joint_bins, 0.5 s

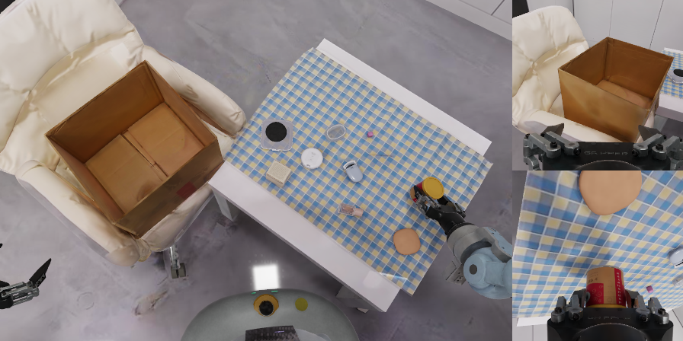R joints -89 -30 -7 124 -48 -37 2, 372 -430 64, 72 1 -69, 25 93 27, 56. L joints 132 -51 -111 -122 -55 33 50, 294 454 257, 75 -32 -59, -38 -93 2, 104. Camera 171 18 1075, 28 -3 -96, -10 -99 0

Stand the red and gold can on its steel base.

124 159 121 117 3 115 64 36 128 128 128 128 128 128 128 255
